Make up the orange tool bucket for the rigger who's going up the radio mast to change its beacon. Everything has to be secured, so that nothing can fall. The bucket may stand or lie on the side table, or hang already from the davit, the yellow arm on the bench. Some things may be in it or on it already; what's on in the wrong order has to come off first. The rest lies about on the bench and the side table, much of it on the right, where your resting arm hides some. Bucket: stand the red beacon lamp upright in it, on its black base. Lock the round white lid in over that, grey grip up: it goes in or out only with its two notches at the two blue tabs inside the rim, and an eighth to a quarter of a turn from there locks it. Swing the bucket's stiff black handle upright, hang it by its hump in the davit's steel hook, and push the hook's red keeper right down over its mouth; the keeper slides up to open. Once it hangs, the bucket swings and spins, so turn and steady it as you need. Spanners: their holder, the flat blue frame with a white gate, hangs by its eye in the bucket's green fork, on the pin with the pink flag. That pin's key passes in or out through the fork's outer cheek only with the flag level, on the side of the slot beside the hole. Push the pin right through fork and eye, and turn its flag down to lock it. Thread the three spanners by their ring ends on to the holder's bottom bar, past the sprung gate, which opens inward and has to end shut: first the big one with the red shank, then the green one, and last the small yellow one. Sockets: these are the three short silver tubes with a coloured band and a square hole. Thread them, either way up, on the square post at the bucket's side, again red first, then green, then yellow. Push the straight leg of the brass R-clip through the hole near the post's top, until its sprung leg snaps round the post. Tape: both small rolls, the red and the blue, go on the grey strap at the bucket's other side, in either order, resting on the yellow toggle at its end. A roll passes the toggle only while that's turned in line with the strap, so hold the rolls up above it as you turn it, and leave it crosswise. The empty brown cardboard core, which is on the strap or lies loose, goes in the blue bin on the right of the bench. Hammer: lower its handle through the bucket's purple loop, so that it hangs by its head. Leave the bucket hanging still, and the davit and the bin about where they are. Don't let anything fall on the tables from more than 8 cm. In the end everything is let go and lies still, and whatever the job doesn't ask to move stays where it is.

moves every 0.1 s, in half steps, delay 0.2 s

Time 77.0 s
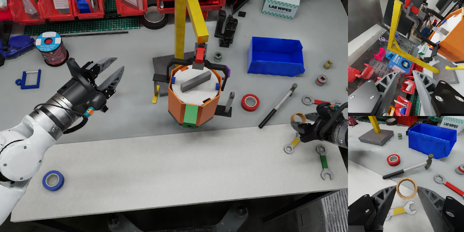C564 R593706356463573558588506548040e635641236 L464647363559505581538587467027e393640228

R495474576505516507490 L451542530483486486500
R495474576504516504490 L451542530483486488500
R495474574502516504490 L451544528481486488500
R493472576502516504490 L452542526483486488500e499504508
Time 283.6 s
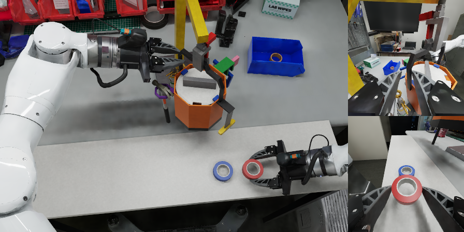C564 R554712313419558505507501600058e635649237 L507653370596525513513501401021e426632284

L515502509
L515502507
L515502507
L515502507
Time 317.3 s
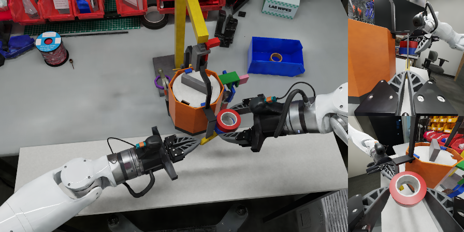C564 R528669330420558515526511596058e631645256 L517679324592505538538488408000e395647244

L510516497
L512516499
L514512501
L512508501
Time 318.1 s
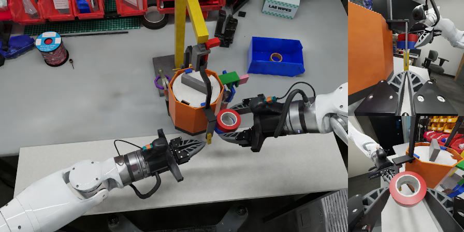C564 R528669330420558515526511596058e631645256 L521683324592505538538488408000e396647248

hold
hold
hold
R508510501498502498490 L492498497
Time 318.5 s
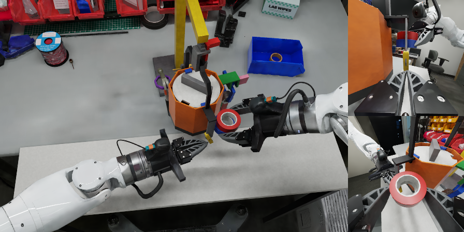C564 R528670330420559516527511596058e632646255 L522684324593505538538488408000e396647249

R516518501494504497490 L482496494
R520538498494504497490 L469496491
R518556498494504497490 L463494491
R511568493 L459494490502496500500
R505572490 L459494490
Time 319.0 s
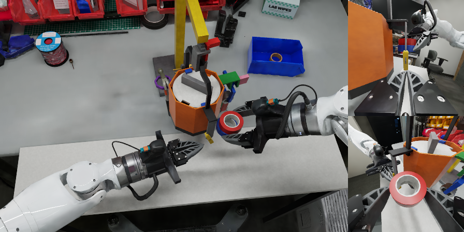C564 R531675330422560516529513595058e632646254 L517684322593505537537488408000e395648244

R503576488 L459494490
R503576488 L459494492
R493570485 L474496496
R483558484 L490498501
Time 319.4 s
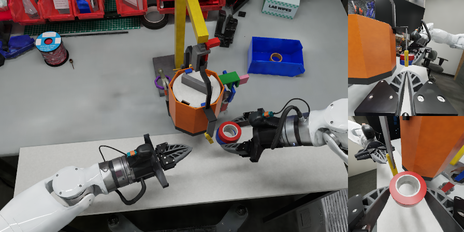C564 R532689329422560516529513595058e633648251 L510683319592505538538489408000e393648237

R487536487
R481518486
R473508488
R469508485
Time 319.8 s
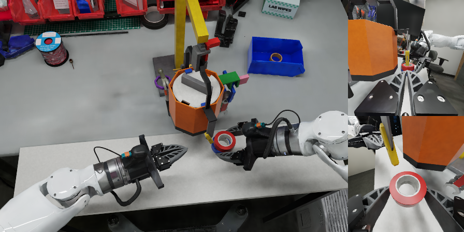C564 R528697327422560516530513594058e633649251 L508683320592505539539489409000e393648235

R483506490
R487506493
R486504495
R485504491
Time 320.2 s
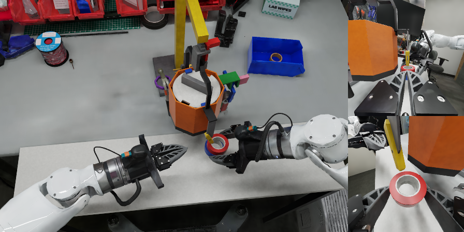C564 R525697325422560516530513595058e633649252 L508682320592505539539489409000e393648234

R485504493
R485504493
R487504493
R490502495
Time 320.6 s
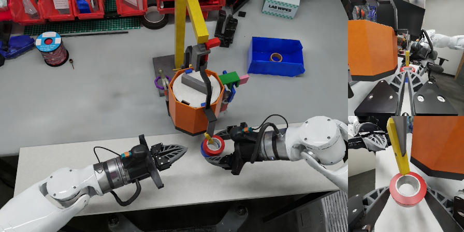C564 R521697324422560516530514595058e632649253 L508682320592505539539489409000e393648234

R496502498
hold
hold
hold
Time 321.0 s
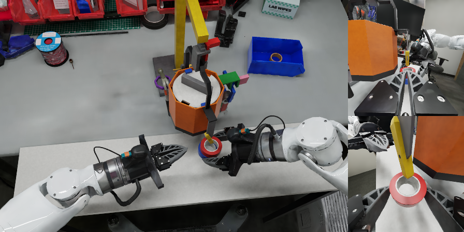C564 R521697324422560516529514595058e632649254 L508682320592505539539489409000e393648234

R500494500
R500486502
R498474504
R497468506
R497462508
R497460508
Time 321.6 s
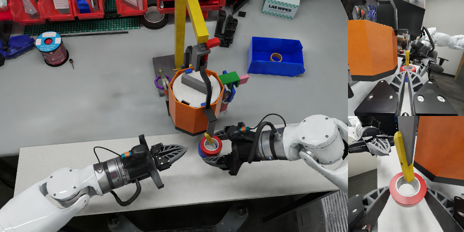C564 R520693324422561515529514595058e632649255 L508682320592505539539489409000e393648234

R495460506
R495462506
R493462505
R493460505
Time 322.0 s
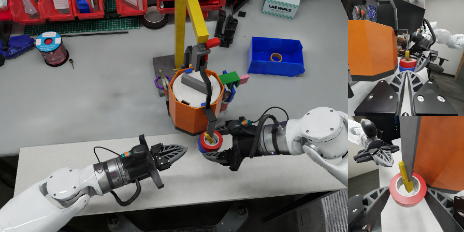C564 R519685324422561515529514595058e631647256 L508682320592505539539489409000e393648234

R493460507 L504500502
R495460508 L508500503
R497462506 L514502505
R499462508 L518502506
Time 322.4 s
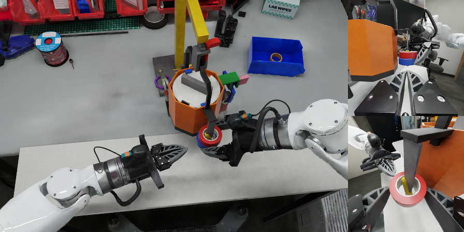C564 R518679325422561515529514595058e631646258 L509683320592505539539489409000e393648235

R499462508 L520502504
R499464508 L520502504
R500476504 L514502501
R500480504 L512502501
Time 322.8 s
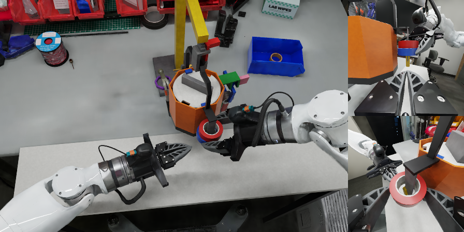C564 R518671326422561515529514595058e630645260 L512683321592505539539489409000e393648238

R500482504 L510500503
R500480504 L510500503
R500482504 L510500503
R500488504 L508500503
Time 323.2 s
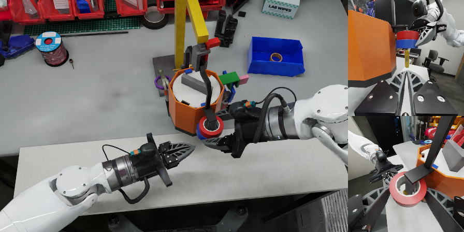C564 R518668326422561515529514595058e630644261 L514683321592505539539489409000e394648240

R502494502 L510502503
L514502505
L512502503
Re500488496 L506500503
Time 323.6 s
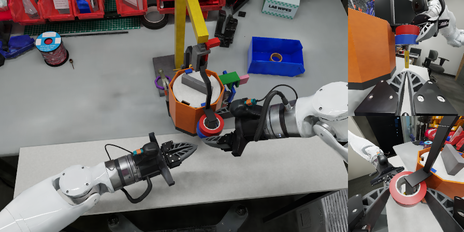C564 R518667326422561515529514595058e629644261 L516683322592505539539489409000e394648242

Re500488496 L502500504
hold
hold
hold
